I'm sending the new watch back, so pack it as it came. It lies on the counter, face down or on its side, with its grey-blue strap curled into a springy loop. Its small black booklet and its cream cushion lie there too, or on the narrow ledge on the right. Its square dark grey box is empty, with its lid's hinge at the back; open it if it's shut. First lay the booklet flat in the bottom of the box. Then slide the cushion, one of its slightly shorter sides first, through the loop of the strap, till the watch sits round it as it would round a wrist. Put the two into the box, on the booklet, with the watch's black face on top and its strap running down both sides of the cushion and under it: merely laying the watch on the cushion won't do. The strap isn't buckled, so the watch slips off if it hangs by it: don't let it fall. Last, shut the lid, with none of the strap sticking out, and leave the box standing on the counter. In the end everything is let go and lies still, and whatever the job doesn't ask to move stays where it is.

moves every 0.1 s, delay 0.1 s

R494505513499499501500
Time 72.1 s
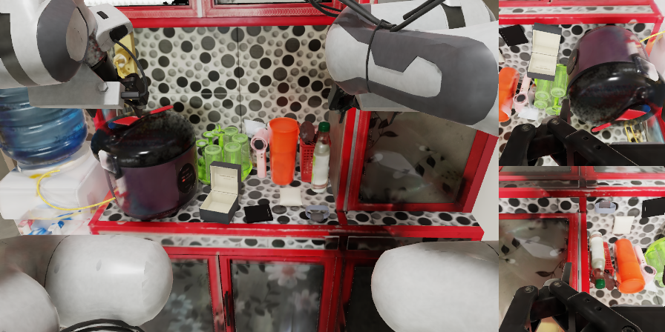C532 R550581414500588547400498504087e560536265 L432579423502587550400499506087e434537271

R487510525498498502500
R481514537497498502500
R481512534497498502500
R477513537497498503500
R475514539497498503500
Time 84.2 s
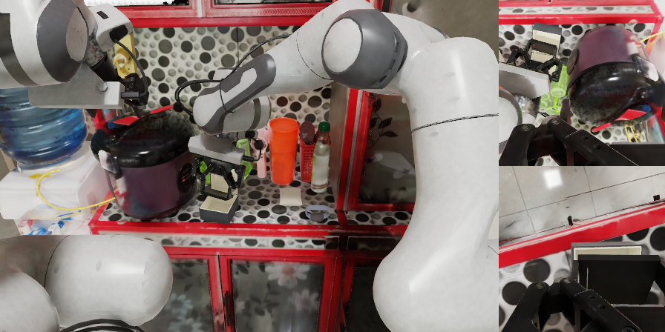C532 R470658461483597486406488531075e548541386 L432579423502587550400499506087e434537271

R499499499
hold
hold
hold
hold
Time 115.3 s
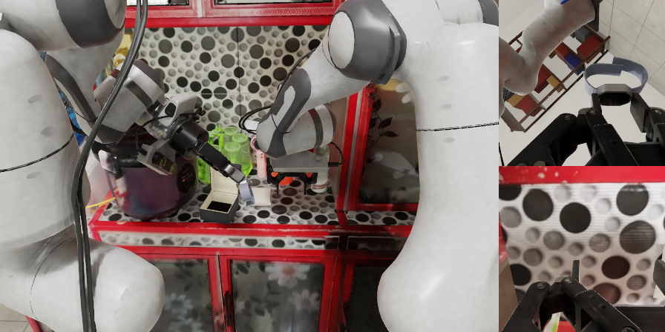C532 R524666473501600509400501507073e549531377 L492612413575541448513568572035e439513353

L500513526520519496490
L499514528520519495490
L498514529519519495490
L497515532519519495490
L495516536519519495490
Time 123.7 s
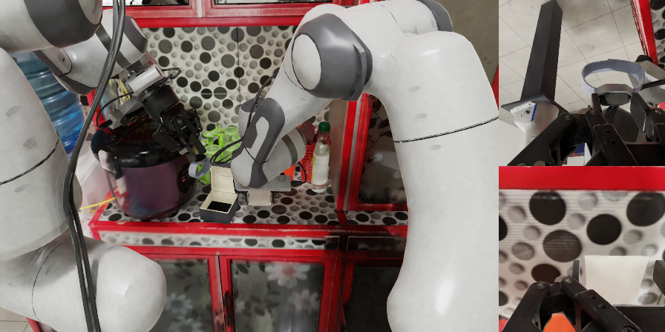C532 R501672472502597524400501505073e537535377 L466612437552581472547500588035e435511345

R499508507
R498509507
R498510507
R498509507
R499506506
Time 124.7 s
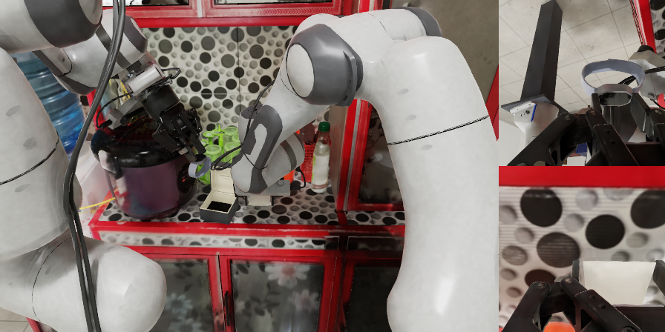C532 R501676474502597525400501505073e535538379 L466612437552581472547500588035e435511345

hold
hold
hold
R500500499500501500460
R500500499500501500460
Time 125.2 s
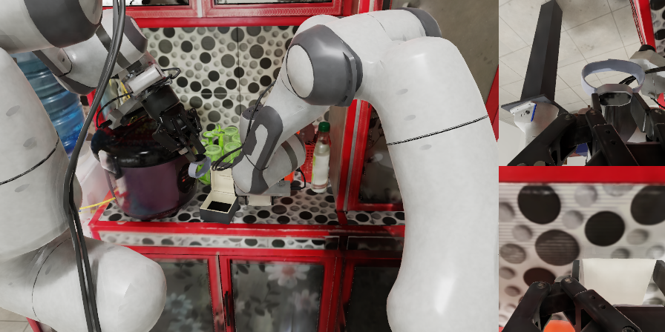C532 R501676475501597526400500505072e536538380 L466612437552581472547500588035e435511345

R500500499500500500460
R500500499500500500460
R500500499500500500460
R500500499500500500460
R500500499500500500460
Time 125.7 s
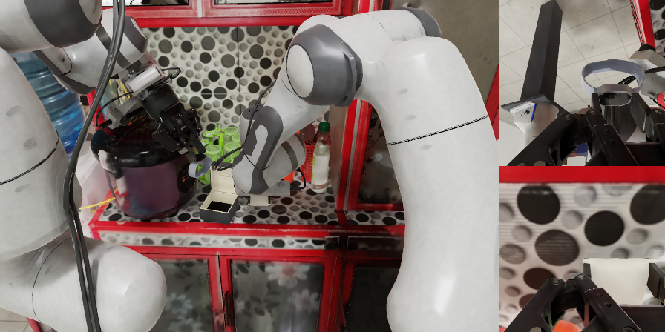C532 R501676475501597526400500506055e536538380 L466611437552581472547500588035e435511345

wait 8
R500489499
R500477499
R502464497500499500490
R504453495499497499490
R511447488498494498490
R516445482497491497490
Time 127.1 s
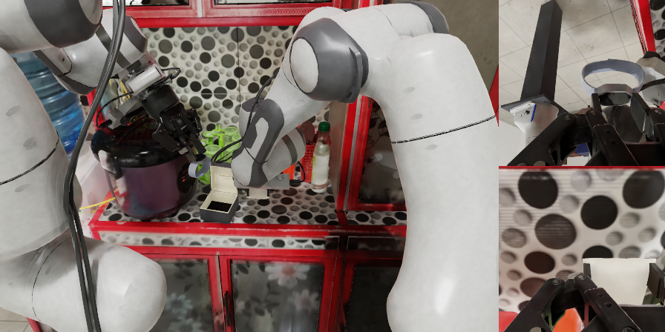C532 R500671477501596528400499506055e537536378 L466611437552581472547500588035e435511345

R518452479497491497490
R522454475496489497490 L511505507
R523456472496487497490 L522509514
R525454470496485496490 L532513521501500501490
R520464474497488497490 L529512520
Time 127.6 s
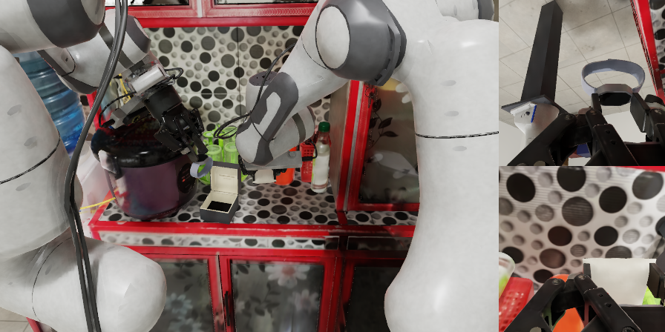C532 R505653473500596528400502494055e544526369 L468612438551581472548500588035e436511346

R520465470497487498490 L535514522
R521465466496485498490 L538514523
R523464463496484499490 L541515524500498498490
R525464459496482499490 L545517524500498498490
R525466456496481500490 L547519524500498498490
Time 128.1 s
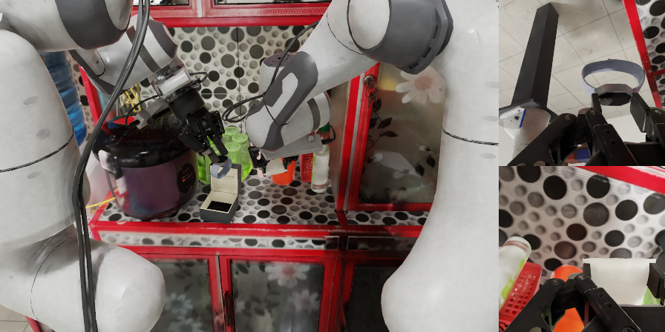C532 R512642467499596527403505477055e551518358 L479617444549583472549500587035e441513353

R523470455496481500490 L546519523499498498490
R521477453497481501490 L547520521499497497490
R519483453497481502490 L547520520499497497490
R517488454497482502490 L545519518500497497490
R513491465498487502490 L533514514500497498490
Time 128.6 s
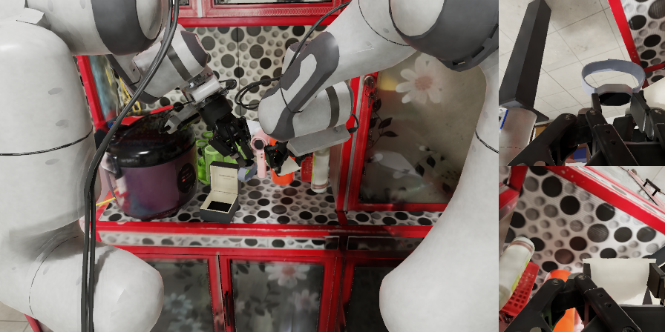C532 R519635455493597524410504456055e557513345 L495624450549582471550501587035e447516362

R510493468499487502490 L521508511500497498490
R508495470499487503490 L511502508500497498490
R508497472499487504490 L506499507500497498490
R507496475500489504490 L505498506500497497490
R505495480501491503490 L505499505500497497490
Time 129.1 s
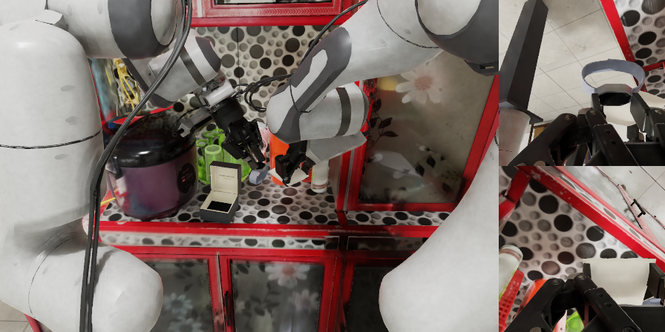C532 R523636445488597520418502443055e559511337 L501627452549582471550501587035e450518365

R498494486501493503490 L504500504500498498490
R492494491501495503490 L502501503
R488494496501496503490 L501501502
R487494498501496503490
R487494500501496503490
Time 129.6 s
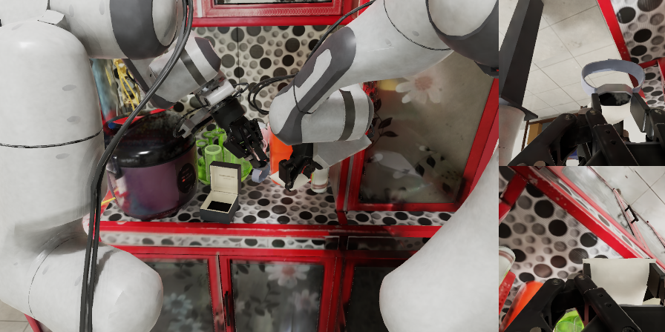C532 R523636441487597519421501438055e560511335 L502627453552581472547500588035e450518366

R489495500501497503490
R491495501501498503490
R493495501501498503490
R494495501500498502490
R494496501
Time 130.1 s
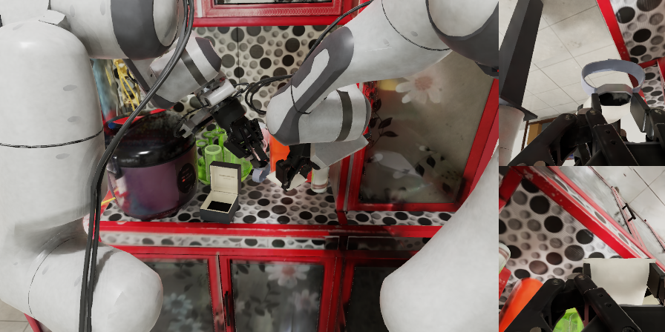C532 R521636441486597520422501437055e560511335 L502627453551581472548500588035e450518366

R495496501
R495496501
R496496501
R498496501
R499497500
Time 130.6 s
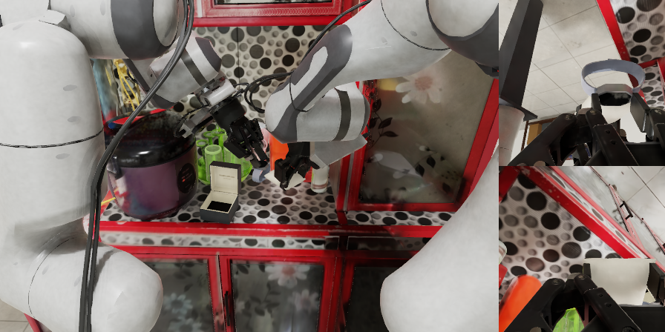C532 R520635441484597520423500436055e560511335 L502627453551581472548500588035e450518366

hold
hold
R501500498
R501500498
R501500498
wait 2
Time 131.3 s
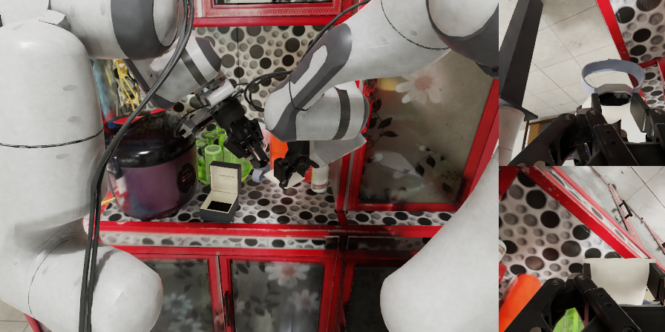C532 R519635441484597519423500436055e560511335 L502627453551581472548500588035e450518366

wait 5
R497501502
R494503504501499499490
R489503506
R486503507
R484504508
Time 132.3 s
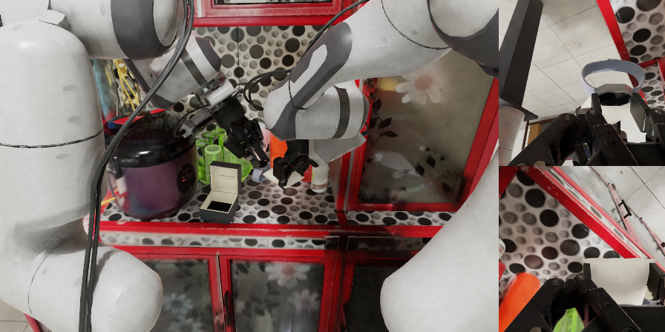C532 R519634441484597519423500436055e560511334 L502627453551581472548500588035e450518366

R483506508
R483507504500499499490
R482507501500497499490 L501500498
R483505501500494499490 L502500498
R485504502501492499490 L502500498
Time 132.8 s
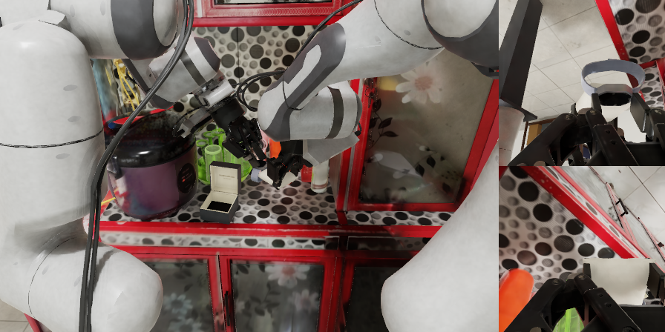C532 R515634441483597519425500434055e559511336 L501627453552581472548500588035e450518366

R490504505501488499490 L502500498
R491503508500485500490 L502500498
R491503510500484500490 L502500498
R491503513500483500490 L502500499
R491503515501483500490
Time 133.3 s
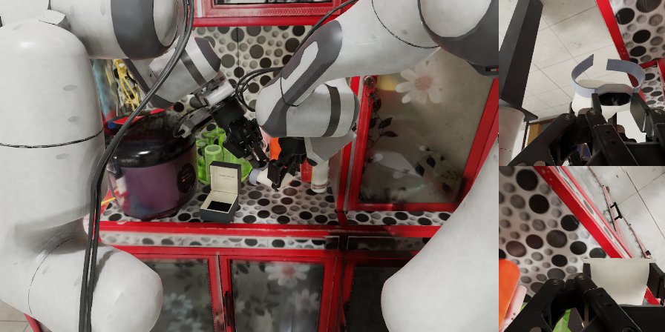C532 R514635441481597516436501423055e559511337 L502627453551581472548500588035e450518366

R491503515501484500490
R491503517500487500490 L498500501
R490504518500489500490 L497500501
R489504518500493500490 L497500501
R488504518501496500490 L497500501
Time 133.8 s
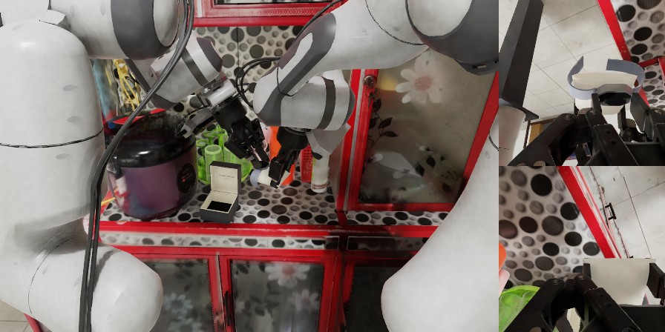C532 R512634444479597513450501413055e558512340 L503627452551581472549500587035e450518366

R488504516 L497500501
R488505515 L498500501
R488505514
R488505513
R490505512
